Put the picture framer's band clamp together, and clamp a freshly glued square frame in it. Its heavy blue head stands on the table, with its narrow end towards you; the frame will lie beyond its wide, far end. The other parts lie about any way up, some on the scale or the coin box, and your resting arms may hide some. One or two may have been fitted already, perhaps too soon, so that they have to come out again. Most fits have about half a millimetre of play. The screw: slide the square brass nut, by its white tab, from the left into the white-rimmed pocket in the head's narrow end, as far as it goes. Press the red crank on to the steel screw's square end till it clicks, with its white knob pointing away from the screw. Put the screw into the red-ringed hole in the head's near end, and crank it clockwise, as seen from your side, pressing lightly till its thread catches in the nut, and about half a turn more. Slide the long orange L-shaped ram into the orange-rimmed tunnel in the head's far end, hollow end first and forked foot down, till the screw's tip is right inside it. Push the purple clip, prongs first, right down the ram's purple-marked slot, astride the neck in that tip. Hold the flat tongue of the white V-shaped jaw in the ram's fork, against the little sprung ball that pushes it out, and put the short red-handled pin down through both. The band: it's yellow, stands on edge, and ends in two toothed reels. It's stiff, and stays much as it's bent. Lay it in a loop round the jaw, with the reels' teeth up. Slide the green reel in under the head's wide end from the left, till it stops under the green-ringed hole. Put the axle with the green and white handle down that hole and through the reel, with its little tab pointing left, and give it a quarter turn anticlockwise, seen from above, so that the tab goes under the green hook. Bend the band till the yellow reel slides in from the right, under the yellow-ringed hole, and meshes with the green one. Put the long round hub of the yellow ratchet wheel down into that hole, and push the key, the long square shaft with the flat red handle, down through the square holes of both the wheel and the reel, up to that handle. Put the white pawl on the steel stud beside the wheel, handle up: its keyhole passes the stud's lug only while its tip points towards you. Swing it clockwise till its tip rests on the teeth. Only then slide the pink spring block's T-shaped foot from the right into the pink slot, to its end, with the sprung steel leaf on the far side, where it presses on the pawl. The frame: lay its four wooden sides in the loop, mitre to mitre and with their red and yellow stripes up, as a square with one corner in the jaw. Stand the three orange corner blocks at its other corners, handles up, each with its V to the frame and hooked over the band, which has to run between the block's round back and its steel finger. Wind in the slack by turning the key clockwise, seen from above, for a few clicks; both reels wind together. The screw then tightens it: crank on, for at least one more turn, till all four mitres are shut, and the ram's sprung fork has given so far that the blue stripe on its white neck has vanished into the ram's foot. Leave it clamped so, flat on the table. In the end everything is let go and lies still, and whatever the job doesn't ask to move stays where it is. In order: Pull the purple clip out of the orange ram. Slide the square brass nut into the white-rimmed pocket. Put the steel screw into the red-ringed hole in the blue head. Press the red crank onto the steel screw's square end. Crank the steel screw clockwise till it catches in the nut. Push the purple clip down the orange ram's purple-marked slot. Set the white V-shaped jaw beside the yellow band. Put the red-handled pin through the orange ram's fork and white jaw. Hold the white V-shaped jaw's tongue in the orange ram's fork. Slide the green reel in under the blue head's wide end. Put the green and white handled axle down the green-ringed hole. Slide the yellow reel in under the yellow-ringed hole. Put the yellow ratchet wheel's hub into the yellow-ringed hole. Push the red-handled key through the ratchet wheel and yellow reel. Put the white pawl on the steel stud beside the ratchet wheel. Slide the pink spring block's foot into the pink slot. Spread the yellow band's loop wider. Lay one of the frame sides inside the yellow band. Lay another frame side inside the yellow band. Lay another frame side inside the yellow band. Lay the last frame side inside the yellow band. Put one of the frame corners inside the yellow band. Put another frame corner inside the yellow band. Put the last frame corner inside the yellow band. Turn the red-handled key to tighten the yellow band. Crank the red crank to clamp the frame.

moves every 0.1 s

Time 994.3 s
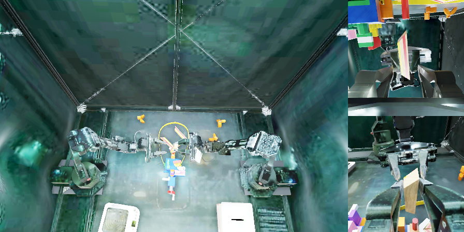C564 R505770339400504502502502600018 L498774338600499499501494600039

R497486505502501504490 L513505496
R497486505502501504490 L512502497
R497486505502501504490 L513499499
R497486504502500504490 L514500498
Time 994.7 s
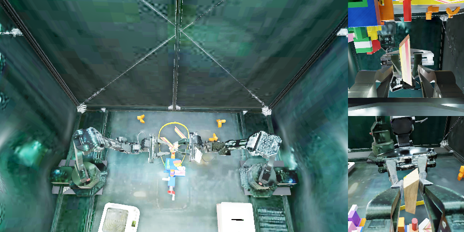C564 R505770339400503502502502600018 L502775338600498499501494600039

R497486504503500504490 L510500498
R497486504503500504490 L509500498
R497486505502500504490 L510499499
R497486505502500504490 L511499499
